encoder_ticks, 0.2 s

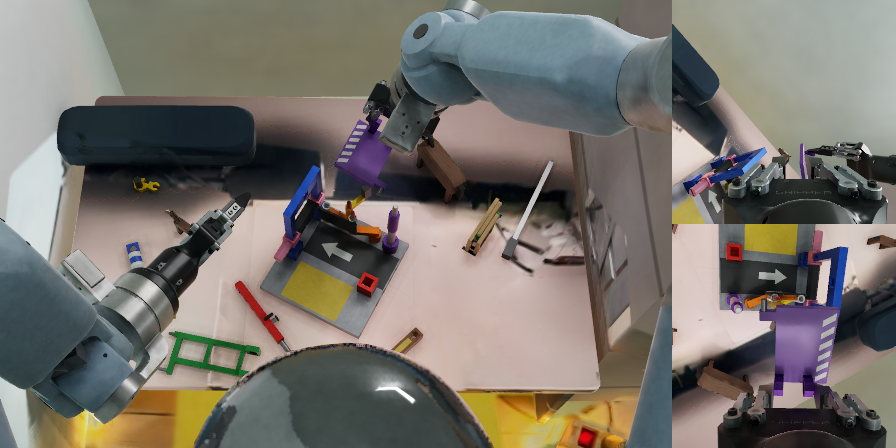R joints 53 68 -114 80 13 7 -31, 620 -132 209, 31 13 -94, 50 82 28, 42. L joints -58 -76 147 -122 147 -32 62, 495 70 279, 75 -55 -37, 4 -52 85, 23. Camera 5 8 1215, 43 -5 -90, -11 -99 0
2648,2822,751,2963,2192,2126,1699,42,1383,1179,3716,664,3724,1687,2757,23

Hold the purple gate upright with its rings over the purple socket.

2658,2830,780,2993,2244,2086,1679,0,1383,1179,3716,664,3724,1687,2757,22
